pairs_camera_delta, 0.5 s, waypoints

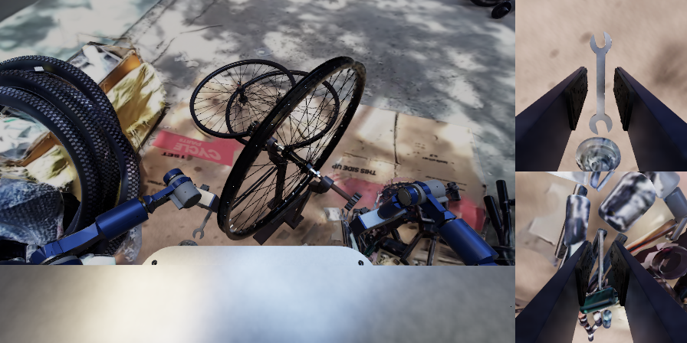R 377 214 891, -2 50 87, 93 -31 20, 19. L -191 128 915, 8 37 93, 92 32 -21, 25. Base. Camera 918, 0 -54 -84

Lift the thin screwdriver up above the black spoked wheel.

R: position x=-1 y=+16 z=+19 rotation rx=-0.1 ry=+0.0 rz=+0.0 grip=-1 | L: position x=+0 y=+0 z=+0 rotation rx=+0.0 ry=+0.0 rz=+0.1 grip=-1 | base forward=+0 left=+0 turn_left=+0.0
